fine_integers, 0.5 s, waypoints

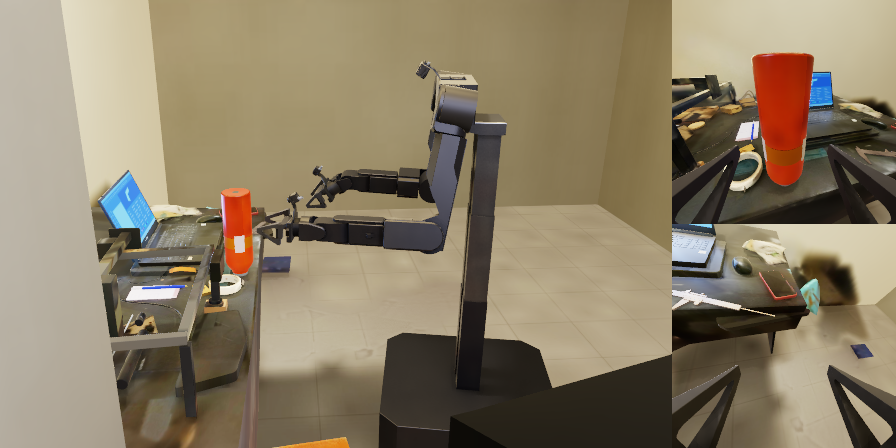R 615 -267 71, 84 -9 -53, -2 -99 14, 99. L 659 288 166, 100 0 3, 0 -100 0, 100. Base. Camera 220 1955 793, 13 -93 -34, -99 -13 0
61480,-26674,7071,26328,802,14471,9886,65862,28780,16555,-21882,-7,-22528,9971,0,0,0

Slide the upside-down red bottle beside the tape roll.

done
